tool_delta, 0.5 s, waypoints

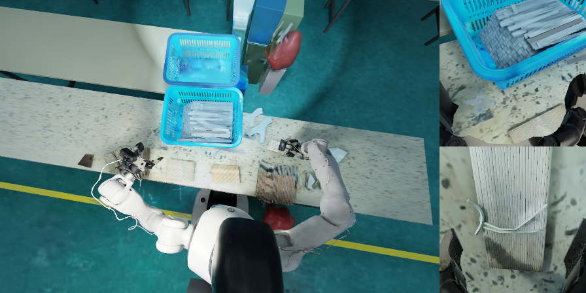R 462 964 161, -27 95 18, 30 -9 95, 113. L -350 721 111, 52 28 81, 84 -2 -54, 120. Camera 1013, 0 98 18, 100 0 0

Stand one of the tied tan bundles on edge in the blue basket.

R498500535504500501495
